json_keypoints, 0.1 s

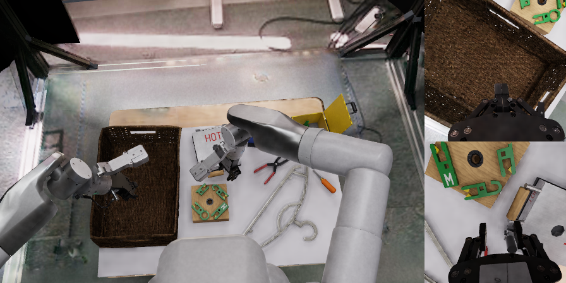R 413 -54 107, -9 14 -98, 85 52 0, 36. L 353 213 216, 21 -37 -91, -87 -50 0, 0. Camera 14 -5 1238, 41 -1 -91, -7 -100 -2
{"right": {"points": [424.7, -71.5, 224.9, 389.4, -68.8, 106.9, 437.3, -39.4, 106.6]}, "left": {"points": [328.3, 256.5, 325.2, 344.6, 207.5, 216.4, 361.9, 217.5, 216.4]}}

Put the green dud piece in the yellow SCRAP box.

{"right": {"points": [414.5, -40.3, 215.1, 379.2, -41.9, 97.0, 423.1, -6.9, 96.8]}}
